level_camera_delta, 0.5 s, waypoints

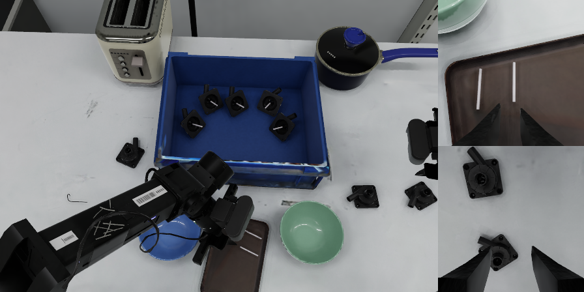R 413 657 284, -8 100 3, 15 -2 99, 39. L 31 738 151, 50 82 -26, -44 -1 -90, 17. Camera 776, 0 90 44, 100 0 0

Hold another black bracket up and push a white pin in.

R552532475496490492499 L500500500500500500499
